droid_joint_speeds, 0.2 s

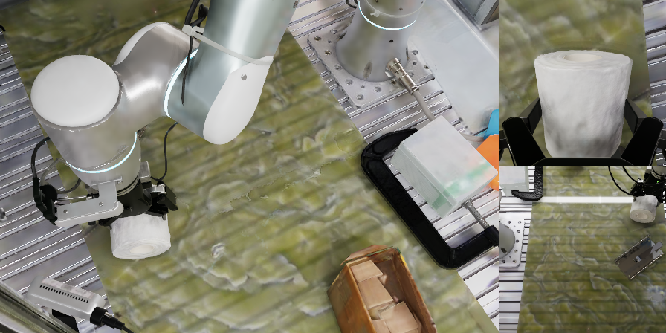R joints 17 -36 7 100 -5 44 -49, 629 155 68, 0 0 -100, 96 -28 0, 91. Camera 629 540 990, -23 -38 -90, -88 47 3

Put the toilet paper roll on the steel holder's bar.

[0.00, 0.04, 0.00, 0.00, 0.00, -0.02, 0.00, 0.18]
